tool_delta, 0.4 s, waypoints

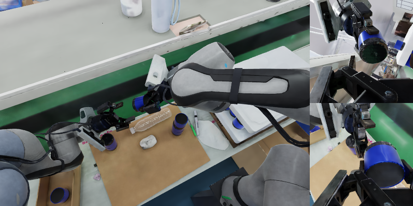R -46 557 320, -67 74 -2, 15 16 98, 60. L -103 593 307, 90 -39 22, 43 87 -24, 88. Camera 852, 0 87 50, 100 0 0

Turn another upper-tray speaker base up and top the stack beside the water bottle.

R509507504498501500460 L496484503506499502499
